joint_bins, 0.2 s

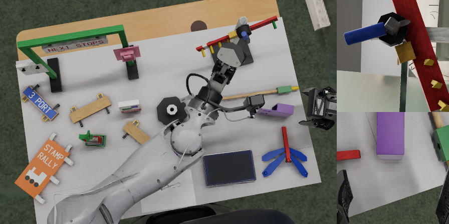R joints -42 -16 12 -74 -65 -47 -21, 359 -366 75, 23 66 -72, 95 -33 0, 76. L joints 45 -93 -13 -55 142 23 -22, 509 -187 204, 78 -63 4, 0 -6 -100, 115. Camera 225 27 1186, 17 -3 -99, -17 -98 0

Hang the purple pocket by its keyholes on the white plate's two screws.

135 128 114 130 128 133 120 162 128 128 128 128 128 128 128 243
